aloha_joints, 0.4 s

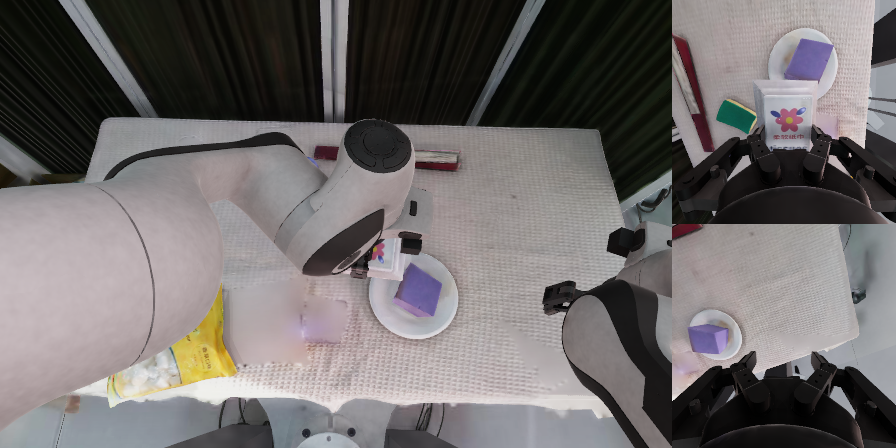R joints -10 -30 -17 -165 -12 136 -41, 299 -391 191, 0 0 -100, -35 -94 0, 85. L joints 0 13 -37 -132 12 141 6, 421 -66 140, 0 0 -100, -99 12 0, 67. Camera 193 -32 831, 36 2 -93, 3 -100 -1
[0.005, 0.222, -0.641, -2.298, 0.213, 2.467, 0.107, 0.79, -0.182, -0.522, -0.294, -2.885, -0.206, 2.369, -0.721, 1.00]

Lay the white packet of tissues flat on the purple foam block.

[-0.095, 0.268, -0.660, -2.238, 0.253, 2.435, -0.036, 0.32, -0.181, -0.522, -0.294, -2.885, -0.207, 2.370, -0.721, 1.00]
